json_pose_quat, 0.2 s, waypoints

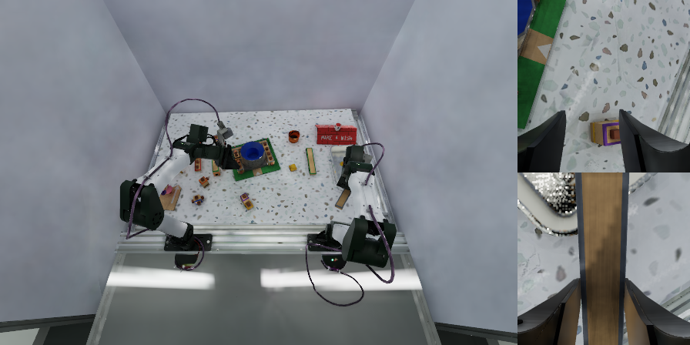R 203 -383 103, 32 -38 -87, -56 -82 15, 31. L 287 96 176, 20 -83 -52, -74 -48 47, 38. Camera -208 -47 932, 51 5 -86, 1 -100 -5
{"right": {"position": [0.203, -0.383, 0.103], "rotation": [0.141, 0.929, -0.267, 0.213], "gripper": 0.031}, "left": {"position": [0.287, 0.096, 0.176], "rotation": [0.399, 0.812, -0.320, 0.282], "gripper": 0.038}}

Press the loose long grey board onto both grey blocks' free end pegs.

{"right": {"position": [0.247, -0.352, 0.111], "rotation": [0.129, 0.955, -0.044, 0.263], "gripper": 0.000}, "left": {"position": [0.254, 0.072, 0.191], "rotation": [0.408, 0.820, -0.325, 0.234]}}
